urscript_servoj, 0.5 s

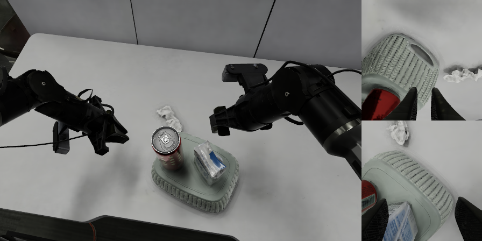R joints 29 95 -79 11 62 1, 318 -93 205, 19 32 -93, 41 -88 -22, 65. L joints -11 86 -52 -39 51 -106, 278 144 146, 12 -52 -84, 88 44 -15, 13. Camera 34 -39 710, 48 9 -87, 18 -98 0
servoj([0.5032, 1.6661, -1.3832, 0.1962, 1.0777, 0.0115]) # right
rq_move(88) # right
servoj([-0.1976, 1.5047, -0.9108, -0.6804, 0.8974, -1.8489]) # left
rq_move(222) # left

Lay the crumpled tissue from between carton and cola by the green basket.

servoj([0.4143, 1.3991, -1.1703, 0.1591, 1.0249, 0.0659]) # right
rq_move(225) # left
